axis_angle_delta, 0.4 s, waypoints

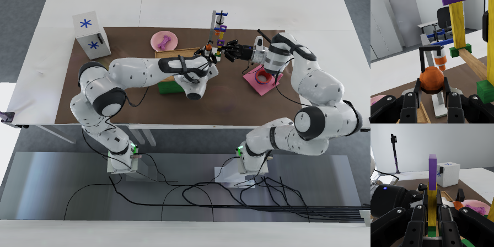R 426 -163 359, 19 98 0, 98 -19 0, 13. L 482 -110 287, 96 -24 -15, -27 -94 -22, 32. Camera -310 20 1193, 36 -1 -93, 1 -100 1

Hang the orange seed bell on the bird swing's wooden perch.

right position: 0.0 0.0 0.0; rotation: 0.96 -0.19 -0.20 0.4; gripper: 0.0
left position: -0.3 0.5 -0.7; rotation: -0.83 -0.49 0.25 13.7; gripper: 0.0
